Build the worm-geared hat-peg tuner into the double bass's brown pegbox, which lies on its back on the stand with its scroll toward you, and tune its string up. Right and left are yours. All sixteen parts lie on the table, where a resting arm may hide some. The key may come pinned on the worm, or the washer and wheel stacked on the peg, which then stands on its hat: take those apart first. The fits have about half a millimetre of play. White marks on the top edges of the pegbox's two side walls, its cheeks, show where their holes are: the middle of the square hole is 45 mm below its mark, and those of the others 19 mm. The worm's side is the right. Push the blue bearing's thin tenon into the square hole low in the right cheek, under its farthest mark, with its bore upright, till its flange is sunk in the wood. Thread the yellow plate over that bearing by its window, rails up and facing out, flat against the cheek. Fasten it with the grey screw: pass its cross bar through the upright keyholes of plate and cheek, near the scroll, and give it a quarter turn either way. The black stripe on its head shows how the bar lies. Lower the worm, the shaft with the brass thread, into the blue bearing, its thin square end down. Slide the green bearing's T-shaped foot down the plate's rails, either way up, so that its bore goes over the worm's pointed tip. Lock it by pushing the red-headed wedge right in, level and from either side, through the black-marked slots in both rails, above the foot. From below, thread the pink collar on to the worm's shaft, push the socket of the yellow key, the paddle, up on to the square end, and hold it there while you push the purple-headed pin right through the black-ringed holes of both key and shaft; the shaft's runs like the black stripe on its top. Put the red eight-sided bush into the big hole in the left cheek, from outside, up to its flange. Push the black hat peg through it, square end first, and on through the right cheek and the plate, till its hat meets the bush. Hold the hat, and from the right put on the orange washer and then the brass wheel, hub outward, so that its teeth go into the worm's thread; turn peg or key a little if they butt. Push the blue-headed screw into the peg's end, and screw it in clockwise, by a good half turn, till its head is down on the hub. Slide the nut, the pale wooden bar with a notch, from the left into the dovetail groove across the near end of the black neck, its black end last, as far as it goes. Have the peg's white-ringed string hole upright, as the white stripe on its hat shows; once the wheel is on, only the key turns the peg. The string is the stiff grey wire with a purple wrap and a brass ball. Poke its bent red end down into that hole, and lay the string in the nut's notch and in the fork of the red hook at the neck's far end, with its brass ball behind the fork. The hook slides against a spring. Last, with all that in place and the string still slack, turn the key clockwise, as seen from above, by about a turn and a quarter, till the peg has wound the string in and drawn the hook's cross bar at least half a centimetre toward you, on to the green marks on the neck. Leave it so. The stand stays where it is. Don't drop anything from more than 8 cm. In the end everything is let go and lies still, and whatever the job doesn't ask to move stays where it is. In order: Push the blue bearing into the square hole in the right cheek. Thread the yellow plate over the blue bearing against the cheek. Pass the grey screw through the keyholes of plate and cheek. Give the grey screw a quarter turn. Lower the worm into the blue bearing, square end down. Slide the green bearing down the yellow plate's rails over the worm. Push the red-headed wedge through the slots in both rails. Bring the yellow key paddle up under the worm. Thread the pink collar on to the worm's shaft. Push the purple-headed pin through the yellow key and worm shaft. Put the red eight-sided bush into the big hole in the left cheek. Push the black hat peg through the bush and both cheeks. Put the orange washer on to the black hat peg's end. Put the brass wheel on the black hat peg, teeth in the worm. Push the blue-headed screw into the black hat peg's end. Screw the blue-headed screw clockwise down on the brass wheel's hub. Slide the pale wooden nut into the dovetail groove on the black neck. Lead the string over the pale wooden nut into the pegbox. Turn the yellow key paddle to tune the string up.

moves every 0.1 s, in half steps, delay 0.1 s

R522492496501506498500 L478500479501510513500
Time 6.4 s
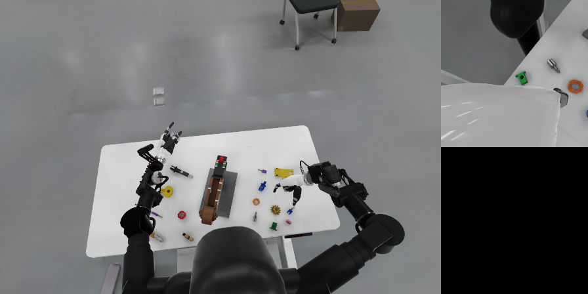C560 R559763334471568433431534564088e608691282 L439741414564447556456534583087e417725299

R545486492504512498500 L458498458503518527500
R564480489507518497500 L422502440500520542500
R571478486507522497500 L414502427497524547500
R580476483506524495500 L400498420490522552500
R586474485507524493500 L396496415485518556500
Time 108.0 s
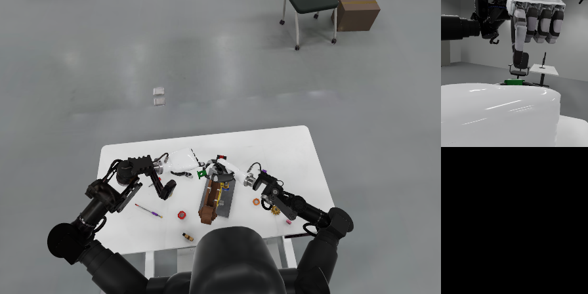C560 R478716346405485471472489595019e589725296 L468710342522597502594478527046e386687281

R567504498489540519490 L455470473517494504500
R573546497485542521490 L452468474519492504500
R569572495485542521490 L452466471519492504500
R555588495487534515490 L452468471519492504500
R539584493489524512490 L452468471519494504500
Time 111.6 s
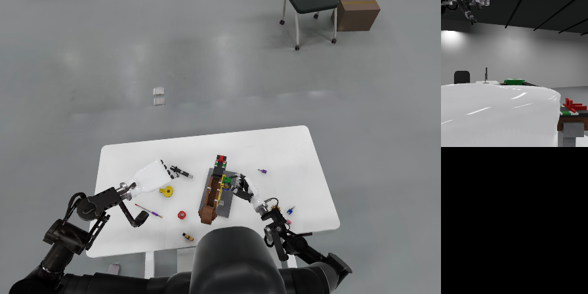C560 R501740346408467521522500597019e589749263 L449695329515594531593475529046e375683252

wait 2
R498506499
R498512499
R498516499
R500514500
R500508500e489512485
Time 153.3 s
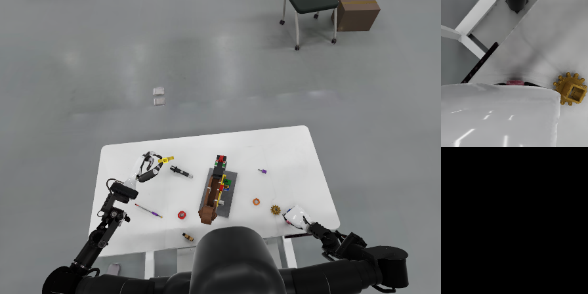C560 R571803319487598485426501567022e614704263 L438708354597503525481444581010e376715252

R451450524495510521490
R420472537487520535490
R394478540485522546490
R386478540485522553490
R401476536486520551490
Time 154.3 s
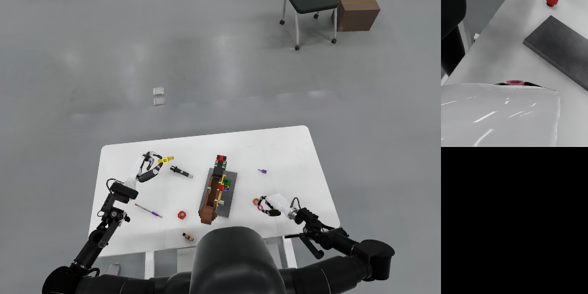C560 R536788332426564480459480589022e611715269 L438708354597503525481444581010e376715252

hold
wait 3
R479494509495504514490
R458490517490510525490
R440490519486514534490
R429488521484518543490
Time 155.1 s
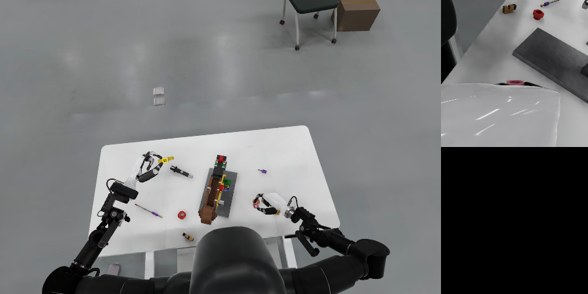C560 R531787335417553482467480592022e609720270 L438708354597503525481444581010e376715252

R419486524481520548490
R414486525479520551490
R414486525481518551490
R416488522481518548490
R426488519483516542490
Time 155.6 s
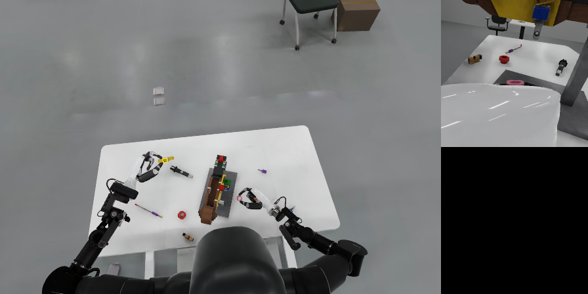C560 R512783343401510494493487599022e599736272 L438708354597503525481444581010e376715252

R432488516485514538490
R444490514489514534490
R450492511490512527490
R471496506494506515490
R487498501
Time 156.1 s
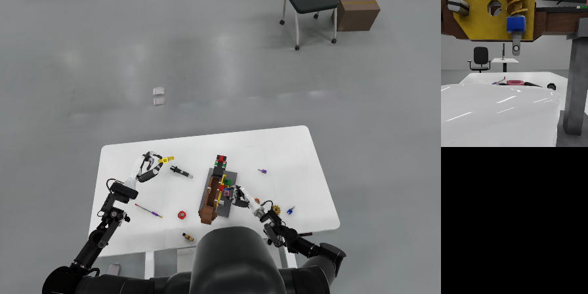C560 R498780347402482507507498600022e587747272 L438708354597503525481444581010e376715252

hold
hold
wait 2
R502488501
R502478501
R502470501
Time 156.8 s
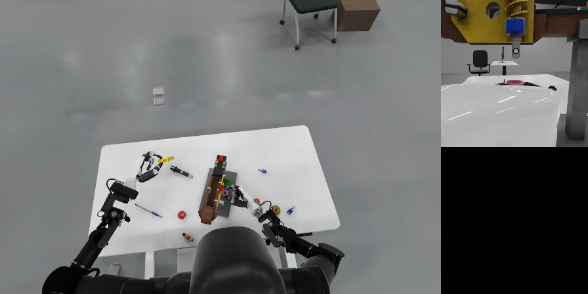C560 R497779347402480507507499600022e586748272 L438708354597503525481444581010e376715252

R502466501
R502468501
R502476501
R502486501
R499494502
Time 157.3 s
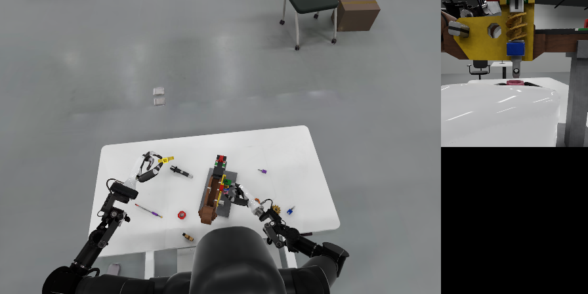C560 R497773346402480507507499600022e589746272 L438708354597503525481444581010e376715252

R499496502
hold
R499486502
R499476502
R500468503
R502466501
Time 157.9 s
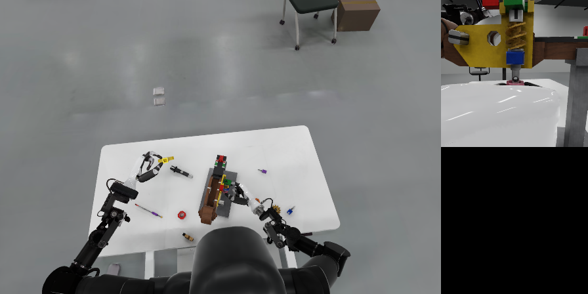C560 R497769347402480507508499600022e590745272 L438708354597503525481444581010e376715252

R500470500
R500478500
R500488500
R499490502
R499490502
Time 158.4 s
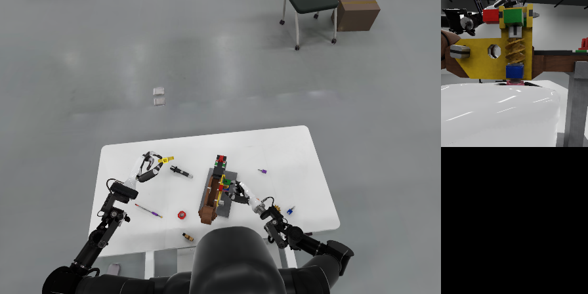C560 R498765347402481507508500600022e592743273 L438708354597503525481444581010e376715252

R499490502
R499490502
R497490500
R497492500
R499492502
R499492502
R499494502
R499494502
R499494502
R499494502
R499494502
R499494502
R499496502
R499496502
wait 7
L491528513491502496493
L483556527480502491493
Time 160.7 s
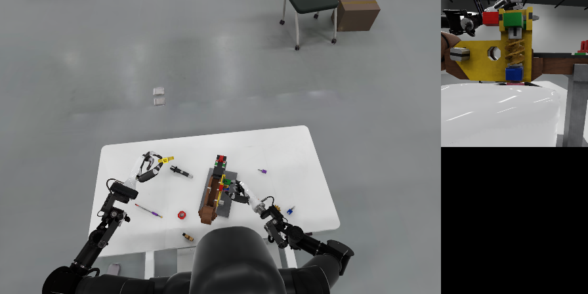C560 R498765347402481507508499600022e592743273 L437709354597503524481445581010e376716253

L483582537474502489493
L488600541473504490493
L502616538473508490493
L517620534476510493493
L534618524479512495493
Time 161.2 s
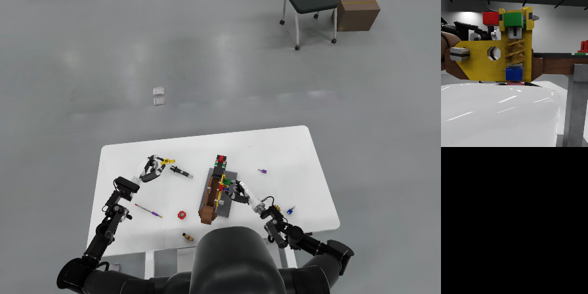C560 R498765347402481507508499600022e592743273 L434733363598500519482467593010e381724259

L546616518480512493493
L560612508482512495493
L572608502482514497493
L585598491484516498493
L591592486487514498493
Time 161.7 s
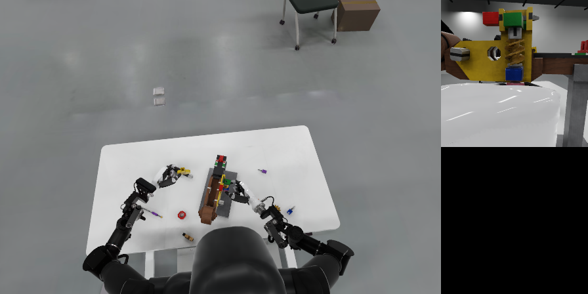C560 R498765347402481507508499600022e592743273 L447763365600501509492484598010e392736269

L602580474487514498493
L606572467488514499493
L608560461490514500493
L610548455490512500493
L601530454493510500493
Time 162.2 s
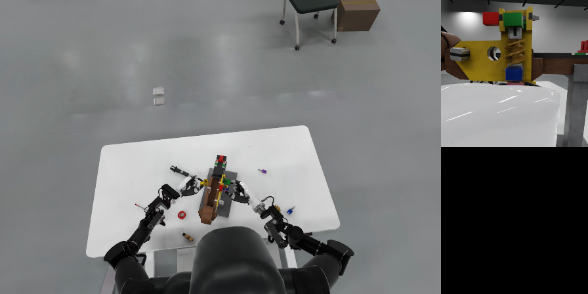C560 R498765347402481507508499600022e592743273 L472782358600501497503494600010e403745273

L591516451494508498493
L576506458494506501493
L565502460494506501493
L536500477
L514502490
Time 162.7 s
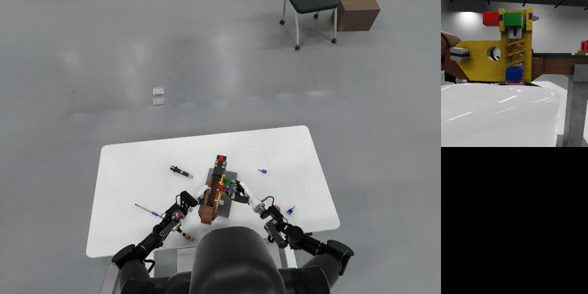C560 R498765347402481507508499600022e592743273 L491784348600500492508498600010e408749271

L503504500
L503504500
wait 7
L500494500
L499490502
L496486502
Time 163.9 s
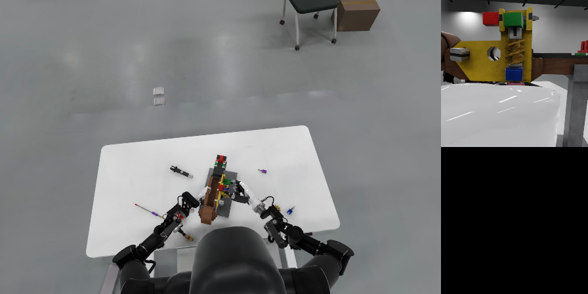C560 R498764347402481507508499600022e592743273 L492784347600501491509499600010e408749271

L495488504
L495492504
L498496503
L498496503
L498496503
L498496503
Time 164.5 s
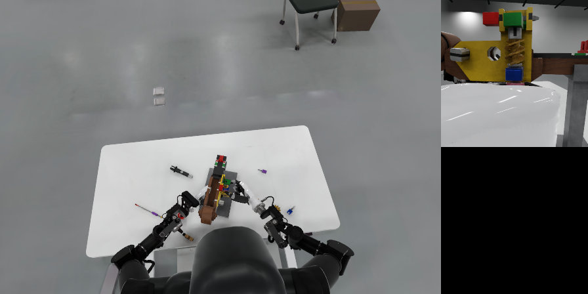C560 R498764347402481507508499600022e592743273 L492783347600501491509499600010e407749271

hold
hold
L499492502
L500486500
L500480500
L498480499
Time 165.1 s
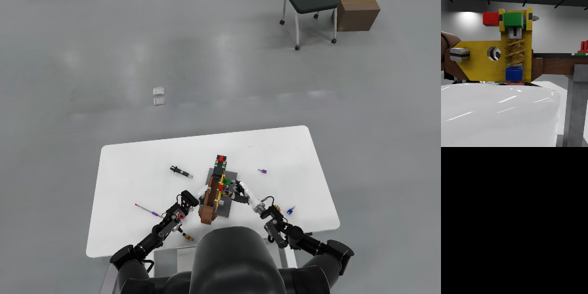C560 R498764347402481507508499600022e592743273 L492781347600501491509499600010e406748271

L498482499
L500482500
L502484501
L502488501
L502494501
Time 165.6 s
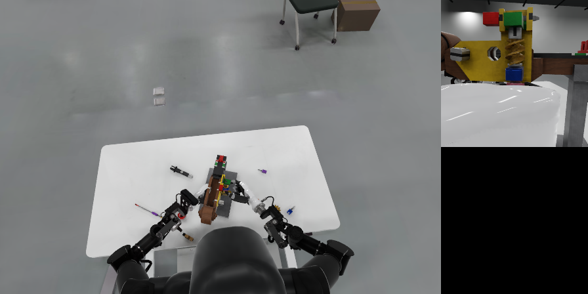C560 R497764347402480507507499600022e592743273 L492778347600501491509500600010e405747270

L502494501
L503494500
L503494500
L500494500
L500494500
L502494501
L502494501
L500496500
L500496500
L502496501
L503496500
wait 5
R500500500500500500522
R500500500500500500522
R500500500500500500514
R502518497
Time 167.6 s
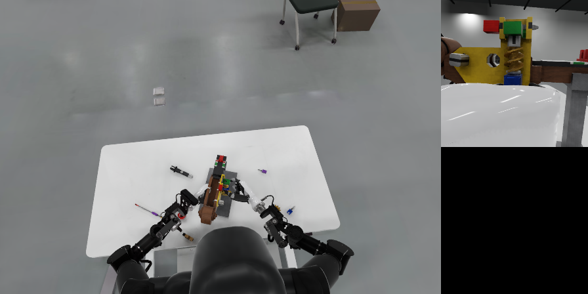C560 R497762347402479507507497600034e592743273 L492778347600501491509499600011e405747270

R502514497
R502510497
R501506498
R501504498
hold
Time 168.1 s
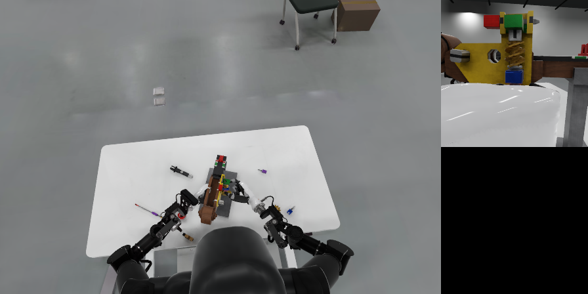C560 R497764347402480507507498600035e592743273 L492778347600501491509499600011e405747271

hold
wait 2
L499496502500504500493
L499498502499510502493
L499496502499500502493
L497494500500486500493
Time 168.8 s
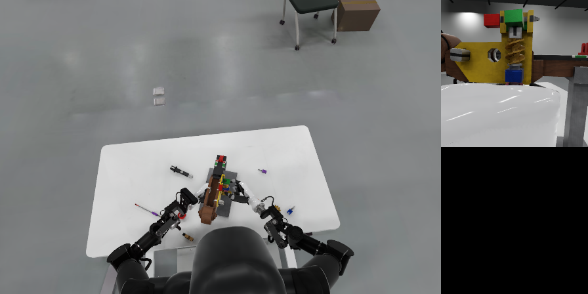C560 R497764347402480507507499600035e592743273 L492777347599501489511499599011e405747271

L500496497500484500493
L500496497500486500493
L498496499500492500493
L500496500
L502496501
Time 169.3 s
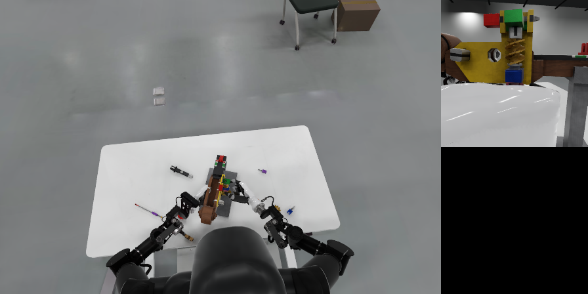C560 R497764347402480507507499600035e592743273 L491777347600502499501500600011e404748268

L502496501
L502496501
L502496501
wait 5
L502496501501504498493
L502494501501508498493
